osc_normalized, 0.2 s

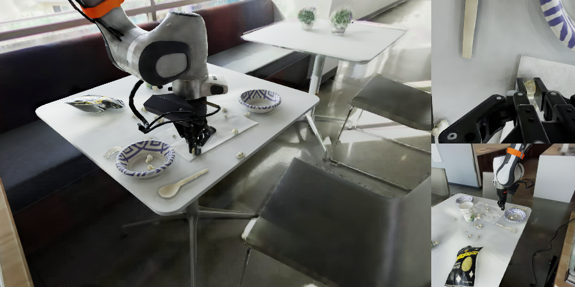R 556 -12 18, 0 0 -100, -25 97 0, 16. Camera 218 -531 473, 51 64 -58, 78 -63 -2

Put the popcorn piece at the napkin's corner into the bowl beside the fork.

[0.001, -0.002, 0.141, 0.000, 0.000, 0.000, 0.76]
